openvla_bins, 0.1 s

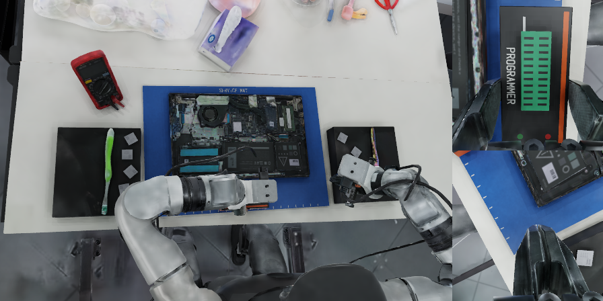R 250 68 814, -56 1 83, 38 -89 27, 0. L 37 111 837, 22 20 95, 6 97 -22, 56. Camera 858, 19 -20 -96

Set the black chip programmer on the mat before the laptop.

128 128 128 128 128 128 0 127 129 131 127 128 128 46
